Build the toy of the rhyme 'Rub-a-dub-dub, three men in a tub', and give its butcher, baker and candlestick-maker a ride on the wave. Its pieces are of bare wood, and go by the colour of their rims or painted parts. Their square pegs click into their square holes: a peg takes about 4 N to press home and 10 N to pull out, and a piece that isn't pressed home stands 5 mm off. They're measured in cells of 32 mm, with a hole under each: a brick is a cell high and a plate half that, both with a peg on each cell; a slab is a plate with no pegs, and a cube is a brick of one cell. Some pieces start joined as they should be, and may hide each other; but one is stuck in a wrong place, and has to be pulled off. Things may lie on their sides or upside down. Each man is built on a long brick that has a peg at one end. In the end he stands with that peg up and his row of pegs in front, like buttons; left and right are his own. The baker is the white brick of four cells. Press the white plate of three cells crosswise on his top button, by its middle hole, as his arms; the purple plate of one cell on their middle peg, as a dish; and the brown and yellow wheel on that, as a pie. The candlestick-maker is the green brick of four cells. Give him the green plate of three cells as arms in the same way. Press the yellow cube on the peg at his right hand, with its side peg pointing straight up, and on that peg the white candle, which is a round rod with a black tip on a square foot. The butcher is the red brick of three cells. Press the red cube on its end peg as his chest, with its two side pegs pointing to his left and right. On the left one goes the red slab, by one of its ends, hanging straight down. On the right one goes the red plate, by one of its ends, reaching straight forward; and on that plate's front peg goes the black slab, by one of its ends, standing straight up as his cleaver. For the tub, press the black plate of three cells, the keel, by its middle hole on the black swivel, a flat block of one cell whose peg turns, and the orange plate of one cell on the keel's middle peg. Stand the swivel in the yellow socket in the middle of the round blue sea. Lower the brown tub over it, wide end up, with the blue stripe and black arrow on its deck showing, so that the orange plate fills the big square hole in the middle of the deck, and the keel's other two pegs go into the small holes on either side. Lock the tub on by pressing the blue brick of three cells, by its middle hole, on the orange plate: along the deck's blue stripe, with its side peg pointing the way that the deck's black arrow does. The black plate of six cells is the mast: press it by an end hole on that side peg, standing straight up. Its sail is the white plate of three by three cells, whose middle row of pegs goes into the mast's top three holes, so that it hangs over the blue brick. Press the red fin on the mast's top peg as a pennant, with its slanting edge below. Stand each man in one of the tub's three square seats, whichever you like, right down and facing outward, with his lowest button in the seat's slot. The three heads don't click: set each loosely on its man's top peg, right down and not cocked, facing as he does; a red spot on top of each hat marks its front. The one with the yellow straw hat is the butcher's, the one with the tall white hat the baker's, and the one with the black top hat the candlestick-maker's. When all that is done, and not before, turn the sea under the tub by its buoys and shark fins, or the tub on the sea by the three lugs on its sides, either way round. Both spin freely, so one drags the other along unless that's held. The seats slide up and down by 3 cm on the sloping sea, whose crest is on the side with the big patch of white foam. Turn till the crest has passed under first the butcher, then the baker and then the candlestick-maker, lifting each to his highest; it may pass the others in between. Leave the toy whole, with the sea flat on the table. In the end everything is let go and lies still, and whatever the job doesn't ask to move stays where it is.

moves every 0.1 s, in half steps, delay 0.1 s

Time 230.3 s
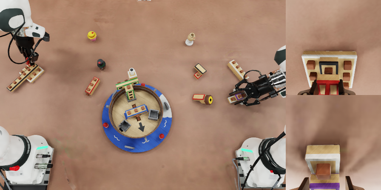C570 R615711318433571478531500405055e654554285 L347699367470587461579500439030e360559305

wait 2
L498502502
L496506504
L496508504
L496510504
L496510504
L496508504
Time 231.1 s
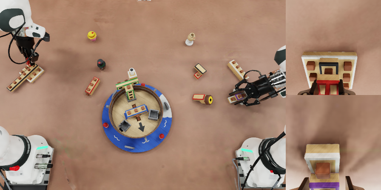C570 R615711317433571478531500405055e654554285 L347699368470587461579500439030e360559305

L496506504
L496504504
L496504504
L496504504
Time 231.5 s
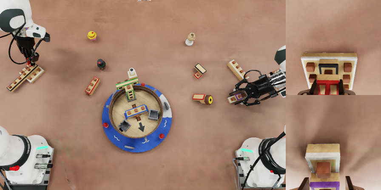C570 R615710318433571478531500405055e654554284 L347700368471587461579499439030e360560306

L496506502
L498506502
L498506502
L498506502
L498504504
